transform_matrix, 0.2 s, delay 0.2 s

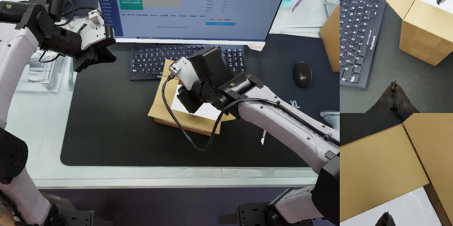R 340 -60 141, 40 43 -81, 73 -68 0, 0. L 396 125 237, 9 -71 -70, -99 -13 0, 0. Camera -5 -3 813, 39 -3 -92, -5 -100 1
right matrix: 0.551 0.730 0.405 0.340 0.591 -0.684 0.428 -0.060 0.589 0.003 -0.808 0.141; gripper: 0.000
left matrix: 0.089 -0.992 0.092 0.396 -0.696 -0.128 -0.707 0.125 0.713 -0.001 -0.701 0.237; gripper: 0.000

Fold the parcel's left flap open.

right matrix: 0.505 0.735 0.452 0.342 0.552 -0.678 0.486 -0.054 0.663 0.004 -0.749 0.120
